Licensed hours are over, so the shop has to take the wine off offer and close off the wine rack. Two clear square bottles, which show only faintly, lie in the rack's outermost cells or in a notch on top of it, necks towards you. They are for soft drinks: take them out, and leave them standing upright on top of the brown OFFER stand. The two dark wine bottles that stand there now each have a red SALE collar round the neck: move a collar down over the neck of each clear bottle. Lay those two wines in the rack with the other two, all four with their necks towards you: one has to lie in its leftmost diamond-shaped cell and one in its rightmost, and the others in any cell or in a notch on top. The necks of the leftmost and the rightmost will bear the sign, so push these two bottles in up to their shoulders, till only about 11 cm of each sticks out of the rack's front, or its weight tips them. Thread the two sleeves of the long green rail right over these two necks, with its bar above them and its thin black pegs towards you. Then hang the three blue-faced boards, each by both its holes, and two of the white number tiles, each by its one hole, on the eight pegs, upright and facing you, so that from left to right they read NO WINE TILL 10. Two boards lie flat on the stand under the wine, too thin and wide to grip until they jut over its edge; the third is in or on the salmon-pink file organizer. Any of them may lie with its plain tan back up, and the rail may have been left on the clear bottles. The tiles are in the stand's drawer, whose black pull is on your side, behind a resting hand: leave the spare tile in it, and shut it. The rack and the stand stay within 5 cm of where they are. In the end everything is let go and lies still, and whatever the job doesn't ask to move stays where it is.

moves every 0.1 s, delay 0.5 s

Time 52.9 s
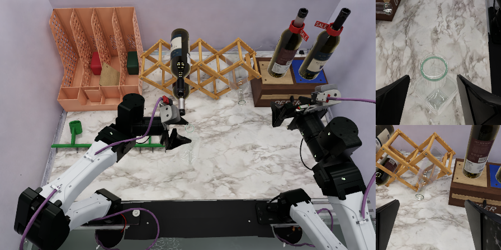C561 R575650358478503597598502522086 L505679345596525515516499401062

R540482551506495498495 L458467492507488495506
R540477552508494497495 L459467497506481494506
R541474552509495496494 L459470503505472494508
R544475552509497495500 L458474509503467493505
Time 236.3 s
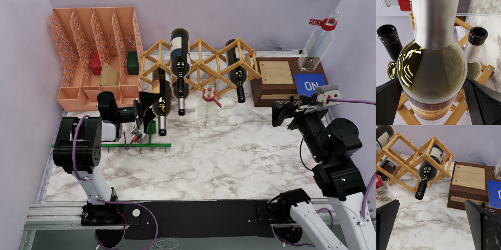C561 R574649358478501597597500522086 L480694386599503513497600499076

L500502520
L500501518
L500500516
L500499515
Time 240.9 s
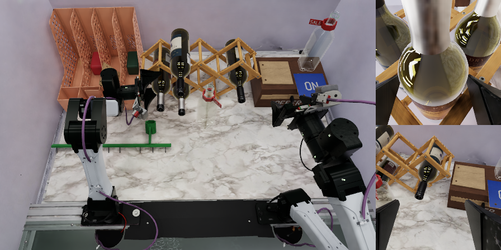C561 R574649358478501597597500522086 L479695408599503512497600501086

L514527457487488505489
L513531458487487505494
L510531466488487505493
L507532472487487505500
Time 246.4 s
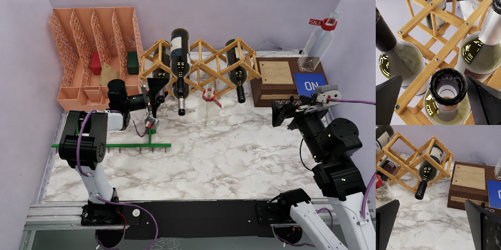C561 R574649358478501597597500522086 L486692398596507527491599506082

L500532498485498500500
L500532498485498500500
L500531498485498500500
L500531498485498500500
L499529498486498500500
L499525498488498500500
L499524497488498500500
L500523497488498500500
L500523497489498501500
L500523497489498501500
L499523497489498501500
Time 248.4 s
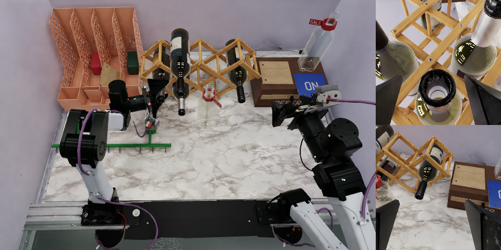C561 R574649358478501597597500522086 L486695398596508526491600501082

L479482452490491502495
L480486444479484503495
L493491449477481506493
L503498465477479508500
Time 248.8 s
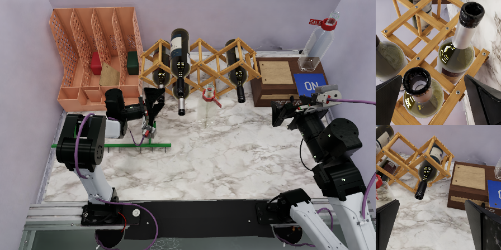C561 R574649358478501597597500522086 L480698390595510530491600497082

L522512492481483510500
L535520511485486512500
L536512526494488513500
L533501531503489513500
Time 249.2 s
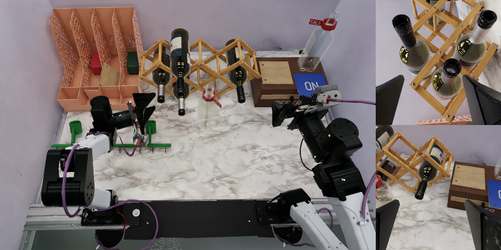C561 R574649358478501597597500522086 L474682374592510539489599502076

L523498529506490512500
L516499525506491510500
L507502518504492508500
L502505513501494506500
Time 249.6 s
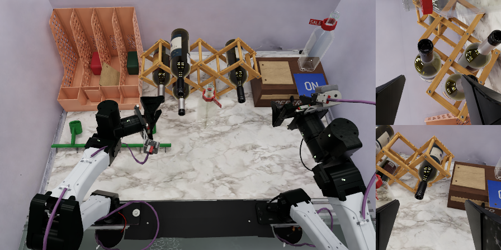C561 R574649358478501597597500522086 L487679371588520543481598495074

L499507509499495504500
L499507506498496503500
L499508505498497503500
L500508504498497502500
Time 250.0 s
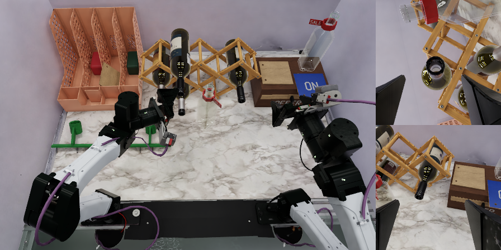C561 R574649358478501597597500522086 L495676377585523548473596501074

L500508503498498502500
L500508503497498502500
L500508503497498502500
L500508503497498502500
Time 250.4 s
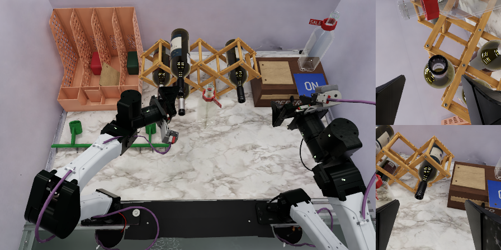C561 R574649358478501597597500522086 L495675378583524550471596502074

L500508503497498502500
L500508503497498502500
L500508503497498502500
L500507503498498502500
L500505502
L500503502
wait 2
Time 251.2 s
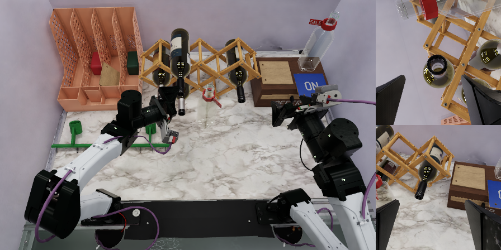C561 R574649358478501597597500522086 L495676378582525551470595501074

hold
hold
hold
L504487507503500498500
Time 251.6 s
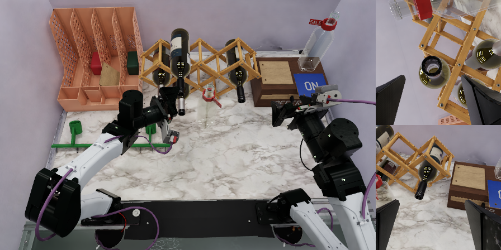C561 R574649358478501597597500522086 L495677379582527551469595500074

L508476514506500497500
L513479525506500497500
L516487532505499497500
L517498535503499497500
L517502535501499497500
L514497530502499497500
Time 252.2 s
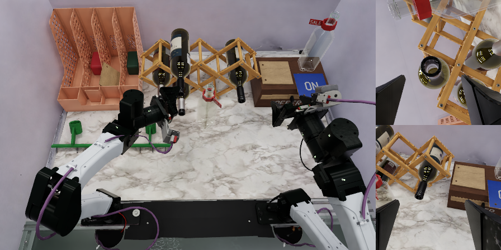C561 R574649358478501597597500522086 L496676380582526552469595500074

L512491525503499496500
L507489516503499496500
L504490509502500496500
L502492504502500497500
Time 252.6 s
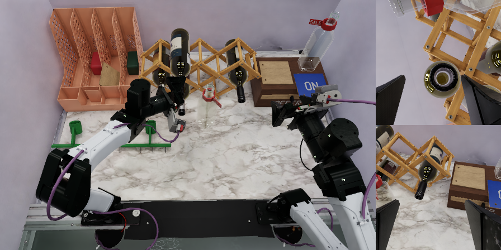C561 R574649358478501597597500522086 L501677391581526552469595501074

L501492502501500497500
L499502498500500499500
L497511495498500500500
L497512495498500500460
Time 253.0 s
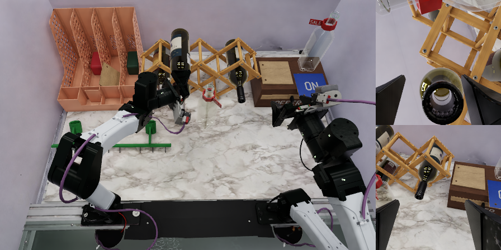C561 R574649358478501597597500522086 L504677397581525552469595502074

L497512495498500500460
L497510495498500500460
L498505496499501500464
L498502497500501499469
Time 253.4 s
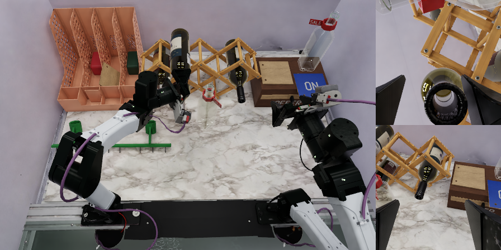C561 R574649358478501597597500522086 L504676397581525553470595502074

L499500497501501499472
L499500497501501499472
L499500497501501499472
L500457503516502495490
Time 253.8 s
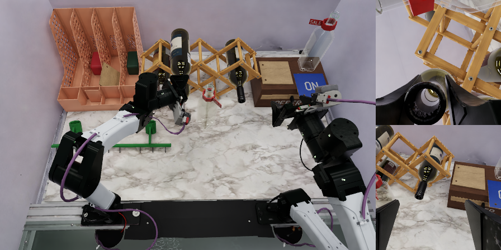C561 R574649358478501597597500522086 L504679397581527552469595499029

L501414509532502492490
L501415513532503492490
L502417516531503492490
L501421514530503493490
L499426510529502493490
L500428506529502494490
L501428504529503494490
L500468500514502497490
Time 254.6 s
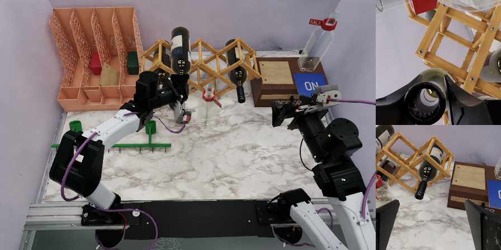C561 R574649358478501597597500522086 L505677399581525552470595501029

L499510496498502501490
L498508497499501500540
L499502498501501499540
L499500497502502499540
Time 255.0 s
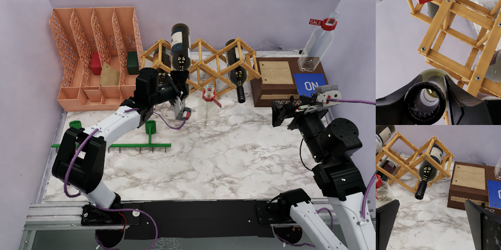C561 R574649358478501597597500522086 L504677400581525553470595501029

L499502497501502499518
L499503497500502500513
L499503497500502500509
L499504497
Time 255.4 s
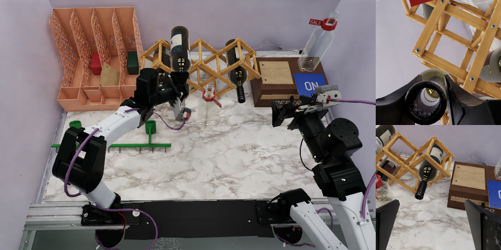C561 R574649358478501597597500522086 L504678400581527552469595499067

L499504497
L499504497
L499504497
L499504496
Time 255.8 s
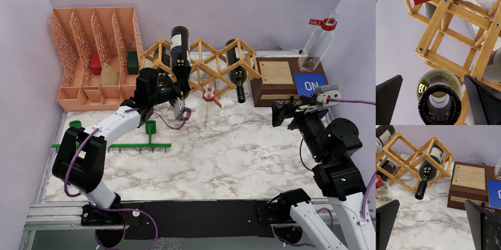C561 R574649358478501597597500522086 L504678401581526552469595500082

L499504497
L498504498
L498503498
L498503499
L497503499
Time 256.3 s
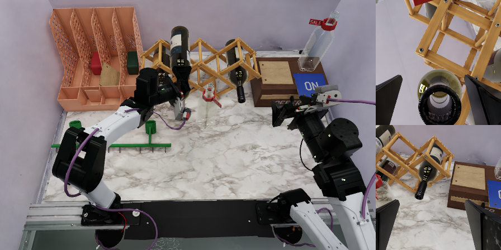C561 R574649358478501597597500522086 L504678400581526552469595501082

L497503499
L497503499
L497503499
L497503499
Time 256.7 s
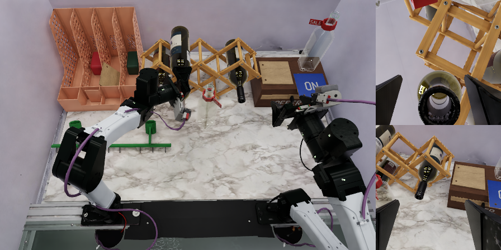C561 R574649358478501597597500522086 L505678400582526551469595501082

L498503499
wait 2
L500497500
L500498500
L500498500
L500498500
L500498500
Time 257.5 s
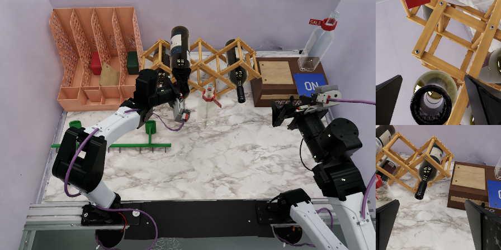C561 R574649358478501597597500522086 L504679400582527551469595500082

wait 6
R502503506499501500500 L496492494501499498500
R503505512497501500500 L493486489502498497500
R508513529493502499493 L487488476501498498500
R510519544489503499493 L483487467500498498500
R513524561485503499488 L479487460499498497500
R512523569484503499493 L476491459497498496500
R514517573486503499488 L474496466491495490500
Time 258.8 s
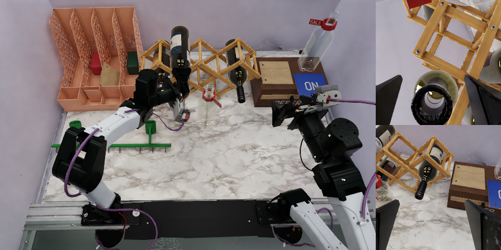C561 R574649358478501598598500522086 L504680399582527551469595500082

R515513573487503499492 L474500474485491484500
R517513573488504498487 L473497480480488476500
R518510573488504497492 L472489483479485470500
R518515572487504497488 L468481485479483465500
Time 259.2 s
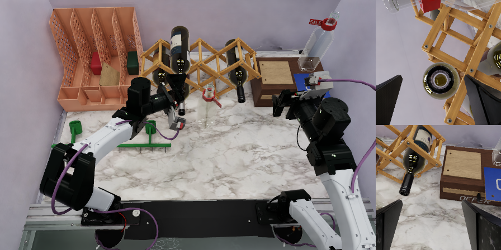C561 R580662375485523596599502515074 L498675388582522552471596504082

R520522569484505497493 L465475486480481463500
R520524558483505497490 L464475487479480462500
R519523550483506496494 L464478488478480462500
R516517534486505496494 L463481489476480461500
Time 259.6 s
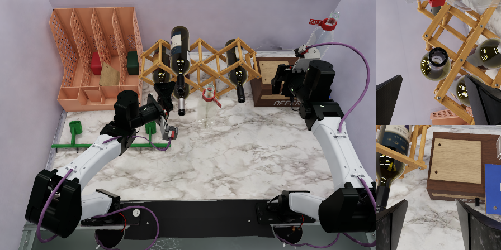C561 R585672403490543590600504509058 L489674378581515557491599487082

R514513523489504496500 L462485489475479461500
R511509509492503497500 L461489490474479462500
R509505502494502498500 L461495489472479462500
R508502499496502498500 L460498490471479462500
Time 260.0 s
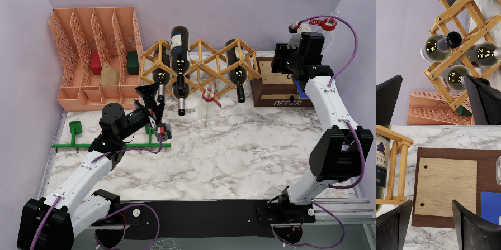C561 R589679422494555583600504505048 L481666372575500567522594475082

R507499499498501498500 L459496491471479462500
R506498499 L459490490472479462500
R506499500 L459487488474479461500
R506498500 L462489487475480462500
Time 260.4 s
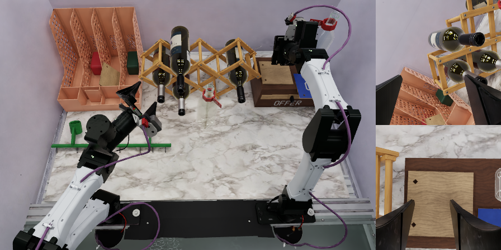C561 R591683429497562579600502502046 L472657367561488578557576468082

R506498500 L464493487475481464500
R506499500 L469496489478483470500
R505498500 L474498491481486474500
R505498500 L483505494485490482500
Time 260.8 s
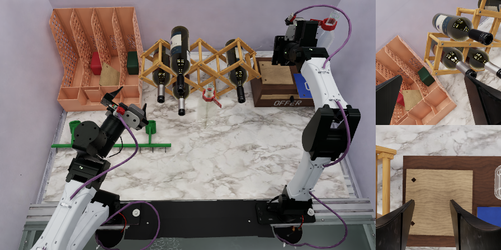C561 R591683429497563578600502502046 L461652363543488590583545466082

R505498500 L489506497489493487500
R505498500 L494504498493495492500
R505498500 L495500499495495495500
R505498500 L494496499497495497500
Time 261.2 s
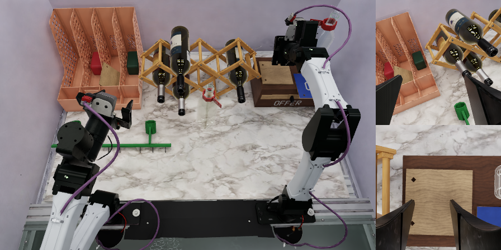C561 R591683428497563578600502502046 L452647358527492596596513475082

R505498500 L494495499498496497500
R504499501 L495494500499496498500
R503500500 L496495500499497498500
L496495500499497498500
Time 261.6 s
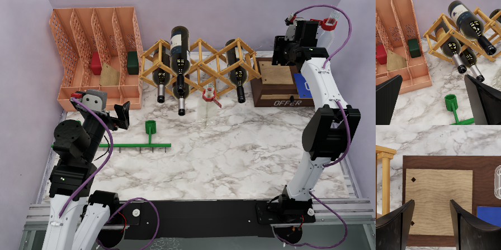C561 R591683428497563578600502502046 L450650358523499597597503477082

L496494500499497498500
L496494500499497498500
L496495500499497498500
L496494500499497498500
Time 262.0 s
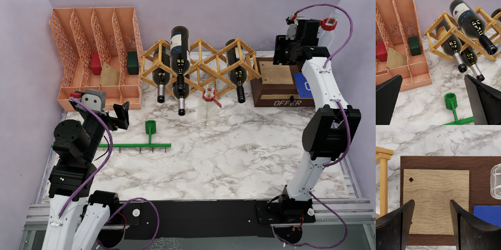C561 R592683428498563578600501502046 L450650357522499598598502478082

L496494500499497498500
L496494500499497498500
L496494500499497498500
L496494500499497498500
L496495500500497499500
L497498501
L498501501
L499502501
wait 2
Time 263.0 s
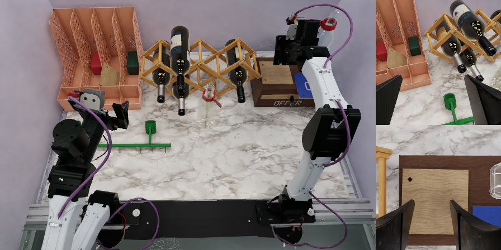C561 R592683428498563577600501502046 L450648357521499598598501479082

hold
hold
hold
hold
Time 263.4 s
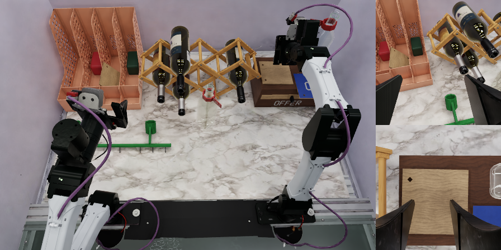C561 R592683428498563577600501502046 L449648357519499598598501481082

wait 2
R500503505
R500507510
R501515522
R501522531500501500500
R501527540
R501528544501502500500
R501521535
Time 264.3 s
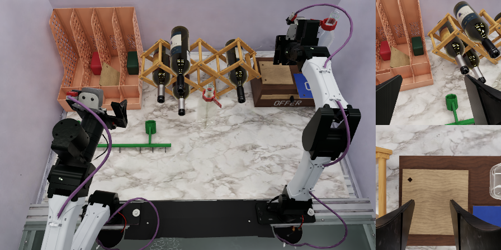C561 R592683429498563578600501502046 L449648357519499598598501481082

R499514525503502501500
R498508511502501501500
R497505507
R497510504501501501500
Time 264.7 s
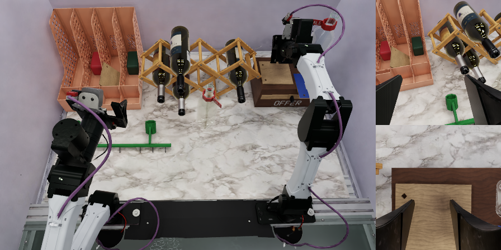C561 R593693439499566575600500501046 L449648357519499598598501481082

R497512503500501501500
R497517500
R497522498497501501500
R496528490494500502500
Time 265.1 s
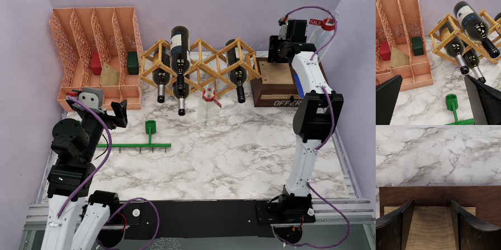C561 R594698444500566575600500500046 L449648357519499598598501481082

R496532482491500502500
R496538474489500502500
R496543465485501502500
R496543457484501502500
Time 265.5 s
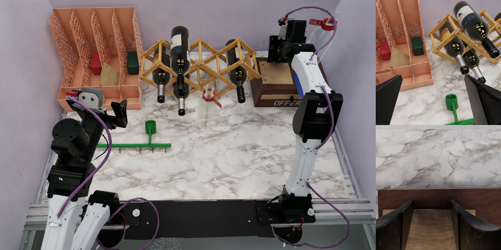C561 R594699445501565576600499500046 L449648357519499598598501481082

R496544449482501502500
R496544443481500502500
R496545440479500502500
R497546439479500502500
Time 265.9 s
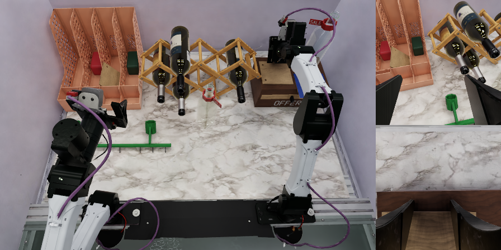C561 R594699445501562578600499500046 L449648357519499598598501481082

R497547438478500502500
R497549436478500502500
R498550435477500502500
R498547441479500502500
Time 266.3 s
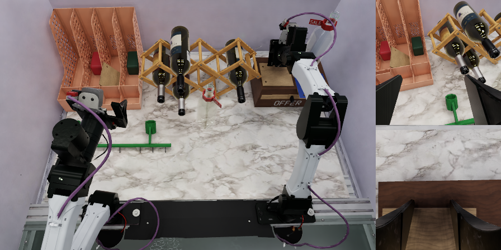C561 R594698440501561580600500499046 L449648357519499598598501481082

R498544447480500502500
R497538459483500502500
R497532468485500502500
R497529473487500502500
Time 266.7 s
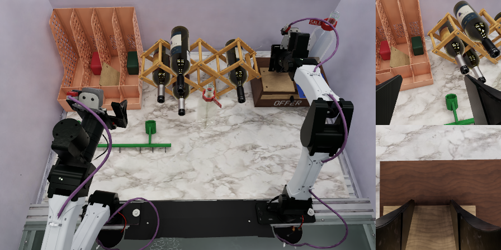C561 R594698431501560580600500499046 L449648358519499598598501481082

R497525476488500501500
R497521477489500501500
R497517478490500501500
R498503481492500501500
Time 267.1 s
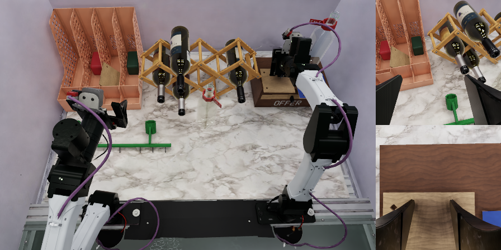C561 R594698428501561580600500499046 L449648358519499598598501481082

R498490484494500501500
R498482486495500501500
R498475490
R498475495501500501500
R498480496
R498488495
R498491494
R498489495
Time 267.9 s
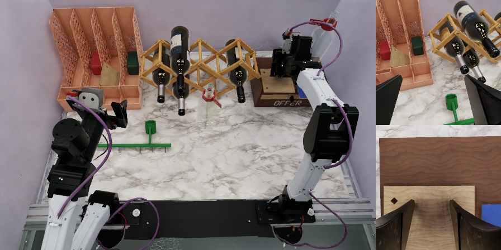C561 R594696426501565576600500499046 L449648358519499598598501481082

R498488496
R498488497
R498488497
R498488497
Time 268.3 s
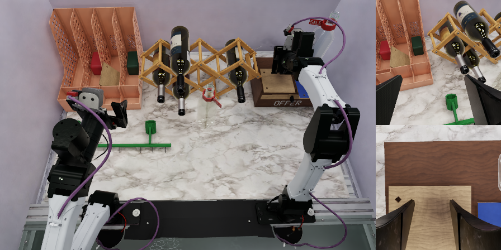C561 R594694426501565576600500499046 L449648358519499598598501481082

R498488497
R498488497
R498488497
R498488497
R498488497
R498488497
R498488497
R498490497
R498495498
hold
R499506500
R499507500
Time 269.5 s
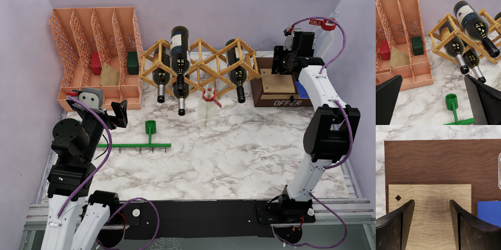C561 R594692426501564577600500499046 L449648358519499598598501481082

R499507500
R499507500
R499507500
R499507500
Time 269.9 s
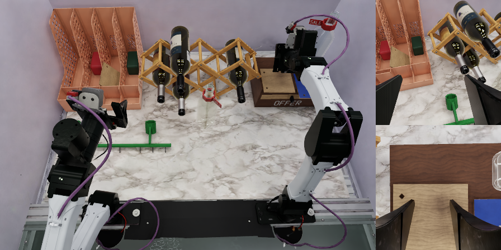C561 R594689425501563578600500499046 L449648358519499598598501481082

R499506500
R499507500
R499508505
R498510510
R497516522
R496521535
R496526534
R496528525497500501500
R497524512497500501500
R497516509498500500500
R497515507
R497518506498500500500
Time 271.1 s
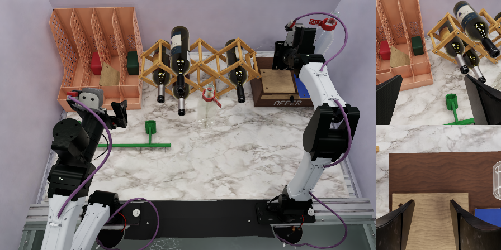C561 R594692432501563578600500499046 L449648358519499598598501481082

R497522504
R497526503497500500500
R497532495494500500500
R497537488491500501500
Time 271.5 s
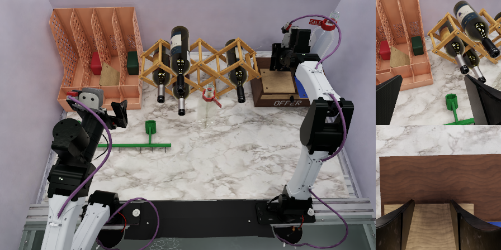C561 R594697433501565576600500499046 L449648358519499598598501481082

R497540481489500501500
R497545472486500501500
R496545462484500501500
R496546455481500501500
R496548450480500501500
R497550448479500501500
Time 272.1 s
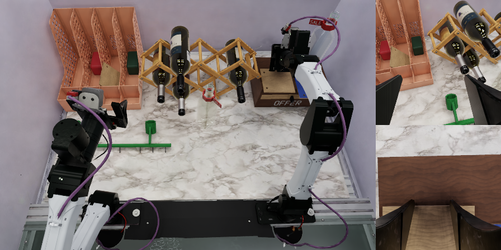C561 R594698434501564577600500499046 L449648358519499598598501481082

R497546456481500501500
R496541465483499501500
R496537475485499501500
R496531481488499501500
